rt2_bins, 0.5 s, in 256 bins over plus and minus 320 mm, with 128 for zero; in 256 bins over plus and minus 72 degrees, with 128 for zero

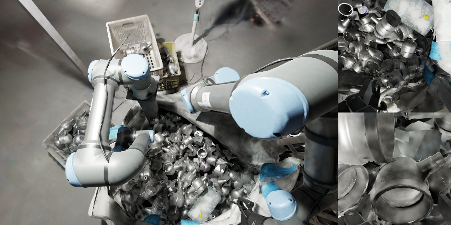R 410 -206 338, 14 22 -97, 20 -96 -19, 87. L 542 309 728, 1 -43 -90, 100 1 0, 88. Camera 368 6 1542, -28 -5 -96, -16 99 0

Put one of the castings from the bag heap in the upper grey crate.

0 128 129 124 128 127 128 124 128 128 128 128 128 128 1
